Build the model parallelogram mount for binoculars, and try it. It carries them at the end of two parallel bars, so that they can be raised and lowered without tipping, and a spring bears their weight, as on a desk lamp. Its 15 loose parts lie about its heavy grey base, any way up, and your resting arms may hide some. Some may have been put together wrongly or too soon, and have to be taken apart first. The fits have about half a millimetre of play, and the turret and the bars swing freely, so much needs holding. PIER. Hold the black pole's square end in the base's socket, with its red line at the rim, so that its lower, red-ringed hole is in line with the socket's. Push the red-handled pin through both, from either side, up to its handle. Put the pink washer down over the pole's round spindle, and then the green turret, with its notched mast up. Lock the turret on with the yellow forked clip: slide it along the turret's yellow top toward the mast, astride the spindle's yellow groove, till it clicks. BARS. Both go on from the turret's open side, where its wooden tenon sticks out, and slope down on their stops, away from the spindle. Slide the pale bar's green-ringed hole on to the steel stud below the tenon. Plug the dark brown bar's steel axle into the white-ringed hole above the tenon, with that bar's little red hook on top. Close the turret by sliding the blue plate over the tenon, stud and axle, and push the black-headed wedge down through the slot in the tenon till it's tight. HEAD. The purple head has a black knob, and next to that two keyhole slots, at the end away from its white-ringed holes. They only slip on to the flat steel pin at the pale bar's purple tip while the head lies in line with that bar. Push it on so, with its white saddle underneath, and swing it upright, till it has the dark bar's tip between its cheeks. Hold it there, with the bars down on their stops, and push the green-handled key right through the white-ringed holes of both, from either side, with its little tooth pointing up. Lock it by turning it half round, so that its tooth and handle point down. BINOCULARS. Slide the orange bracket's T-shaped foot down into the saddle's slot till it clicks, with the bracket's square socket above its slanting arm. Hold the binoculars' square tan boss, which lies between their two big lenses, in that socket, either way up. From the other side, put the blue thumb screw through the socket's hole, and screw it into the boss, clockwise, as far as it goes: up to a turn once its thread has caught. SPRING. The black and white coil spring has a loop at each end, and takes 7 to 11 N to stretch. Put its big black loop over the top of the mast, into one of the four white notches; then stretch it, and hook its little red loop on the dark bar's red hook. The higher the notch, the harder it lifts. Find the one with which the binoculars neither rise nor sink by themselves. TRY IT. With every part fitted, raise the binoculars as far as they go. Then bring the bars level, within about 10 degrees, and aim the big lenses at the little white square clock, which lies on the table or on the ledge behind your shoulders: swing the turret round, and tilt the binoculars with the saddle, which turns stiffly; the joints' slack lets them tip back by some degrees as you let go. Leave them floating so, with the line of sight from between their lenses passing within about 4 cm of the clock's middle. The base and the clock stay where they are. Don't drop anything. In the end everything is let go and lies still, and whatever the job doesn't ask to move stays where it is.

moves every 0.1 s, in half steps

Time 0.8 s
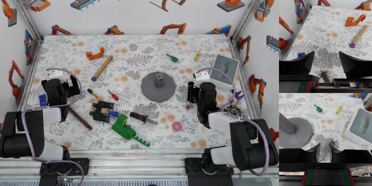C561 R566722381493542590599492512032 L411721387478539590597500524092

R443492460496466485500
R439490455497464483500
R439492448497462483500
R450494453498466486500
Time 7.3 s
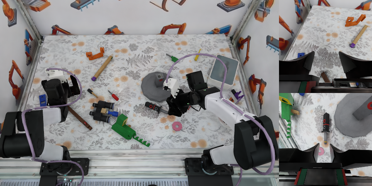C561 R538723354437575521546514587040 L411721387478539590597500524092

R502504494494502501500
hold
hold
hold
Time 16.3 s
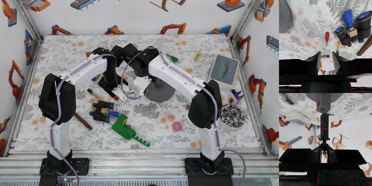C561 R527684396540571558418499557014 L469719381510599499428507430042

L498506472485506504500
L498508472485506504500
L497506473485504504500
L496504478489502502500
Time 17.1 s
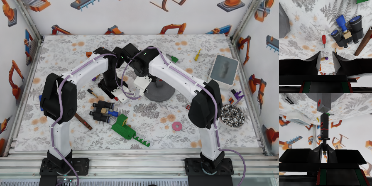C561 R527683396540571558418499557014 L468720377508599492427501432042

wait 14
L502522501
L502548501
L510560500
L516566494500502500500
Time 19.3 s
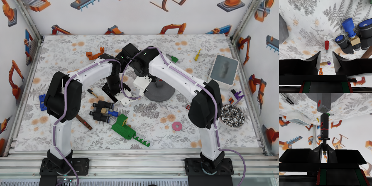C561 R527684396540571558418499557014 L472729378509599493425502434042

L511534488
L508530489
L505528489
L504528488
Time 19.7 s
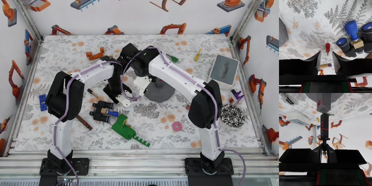C561 R527684396540571558418499557014 L473732378510599493425503434042

L502532487
L502532487
L502532487
L501526488
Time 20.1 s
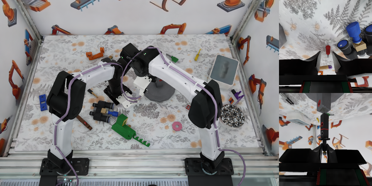C561 R527684396540571558418499557014 L473735378510599493424503435042

L501520488
L499516487
L500516486
L499516484
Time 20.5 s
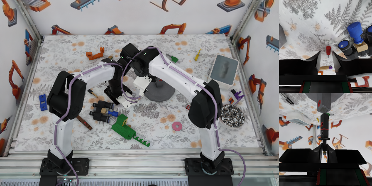C561 R527684396540571558418499557014 L473735378510599494424503435042

L499514484
L499510487
L501504496
hold
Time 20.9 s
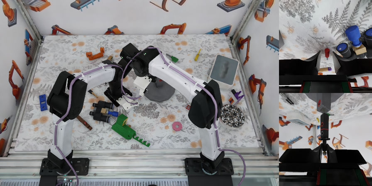C561 R527684396540571558418499557014 L473737376510599492425502434042

hold
hold
hold
L498500499500500500460
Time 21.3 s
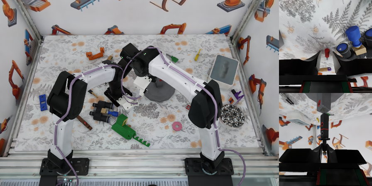C561 R527684396540571558418499557014 L473737376510599492425502434032

L498500499500500500460
L500500500500500500477
L500498500500500500485
L500498500500500500485
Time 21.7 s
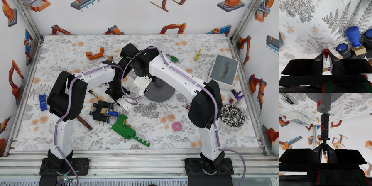C561 R527684396540571558418499557014 L473737376510599492425502434016

L500498500500500500485
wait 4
L493488503
L488478504
L481470506
L479460505
L475460512
L473462521
L473464532505500496490
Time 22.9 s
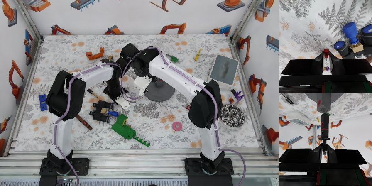C561 R527684396540571558418499557014 L470736377509599490427500432016

L470468535506498495490
L466470545506492495490
L465468551507488493490
L467466558507482490490
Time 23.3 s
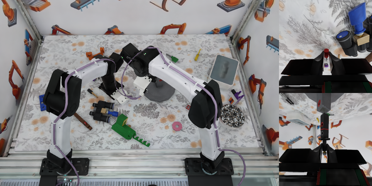C561 R527684396540571558418499557014 L465734383512599494431503427016

L466468556505476489490
L471470555502466487490
L473472552499460484490
L480474547495454482490
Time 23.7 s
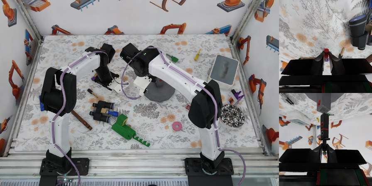C561 R527684396540571558418499557014 L460730392519598500445510417016

L485472543494452481490
L491472540494450481490
L496470537492450480490
L499472533492448477490
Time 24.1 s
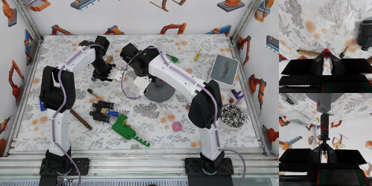C561 R527684396540571558418499557014 L459726399528596504467514407016

L502470533490448476490
L504470532490448476490
L509470533488448475490
L513470531487448474490
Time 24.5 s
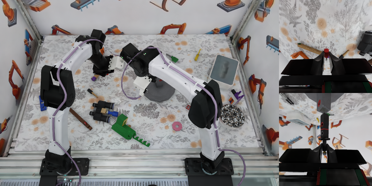C561 R527684396540571558418499557014 L460722403537593509492512401016

L513472531487448474490
L515472530486450471490
L517472529486450471490
L522470532486452468490
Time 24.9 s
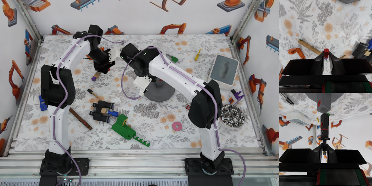C561 R527684396540571558418499557014 L462719406545589512517504402016

L525470534486452468490
L527468538487452466490
L528470537487452466490
L529470539488456468490
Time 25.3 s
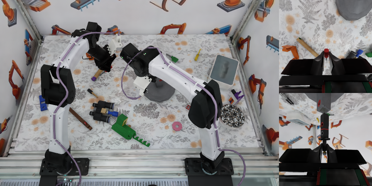C561 R527684396540571558418499557014 L465716407552584513536492407016

L527470541492460470490
L525472542495466472490
L516476536499476477490
L514478536499480480490
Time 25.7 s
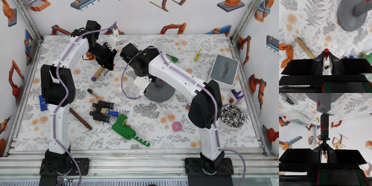C561 R527684396540571558418499557014 L469714409559579516551480416016

L515478535499480480490
L517478539500480478490
L517476539500478478490
L514480536504484483490
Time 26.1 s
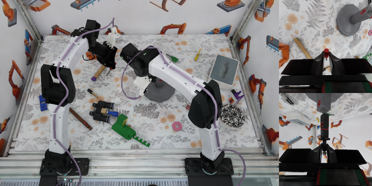C561 R527684396540571558418499557014 L471713410562577518556473421016

L507484532506490487490
L502488528507494490490
L501488527509496491490
L499490526509496494490
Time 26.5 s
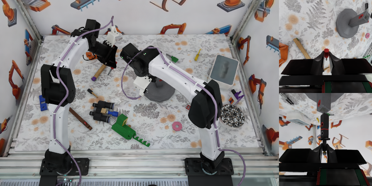C561 R527684396540571558418499557014 L472712411563575519558470424016

L498490528509498494490
L498492523508498496490
L500494517507500497490
L502492511
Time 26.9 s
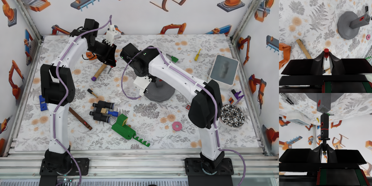C561 R527684396540571558418499557014 L472712413565573522558471424016

L503492507
L502494504
L502496501
hold
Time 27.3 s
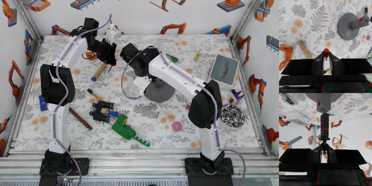C561 R527684396540571558418499557014 L472711414565573523558472424016

hold
hold
hold
L512498501492490490490
L524494504485480480490
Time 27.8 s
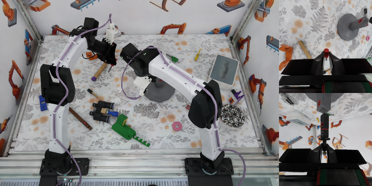C561 R527684396540571558418499557014 L472711414565572523558472424016

L534492507478472472490
L540494506471468468490
L543500501468466465490
L547504499465466463490
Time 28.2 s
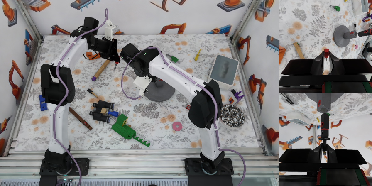C561 R527684396540571558418499557014 L478709416572564526564454438016

L550504498465468463490
L552492502468470463490
L555488502470474462490
L557490498472476463490
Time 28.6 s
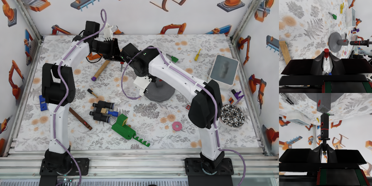C561 R527684396540571558418499557014 L483710417578556528563435457016

L555494495472480466490
L554492496474482467490
L551488497476484468490
L549492496477484470490
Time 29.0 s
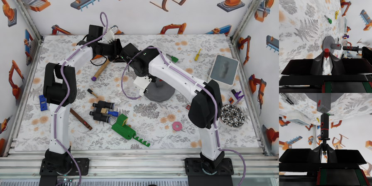C561 R527684396540571558418499557014 L490710417583548529555422472016

L546498493476486471490
L545500492477488474490
L542498495480490476490
L541504494479492478490
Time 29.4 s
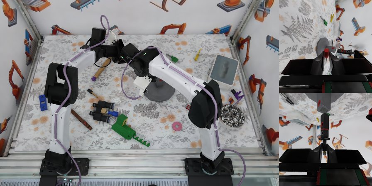C561 R527683396540571558418499557014 L496708417586541530547413483016

L537514492479492481490
L536518491479492481490
L534518490481494482490
L533514491483494483490
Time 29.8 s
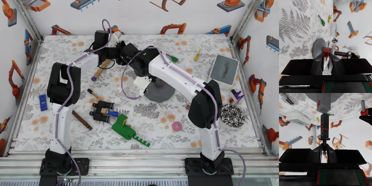C561 R527683396540571558418499557014 L500709416589536529539408493016

L531512490484496484490
L530514489483496486490
L527514489485496487490
L527516489486496488490
